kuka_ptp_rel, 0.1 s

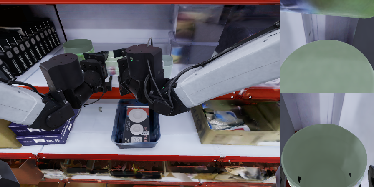R joints 58 104 57 39 31 94, 343 79 107, 89 45 -11, -10 -5 -99, 98. L joints -36 81 24 56 -21 -92, 355 129 104, 97 -26 -1, 1 3 100, 80. Camera -73 6 332, 77 2 -64, 2 -100 0

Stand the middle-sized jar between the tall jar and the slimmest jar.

R: PTP_REL {A1 -0.27, A2 0.69, A3 0.85, A4 -0.13, A5 -0.29, A6 -0.04}
R: GRIP(98.2)
L: GRIP(40.0)
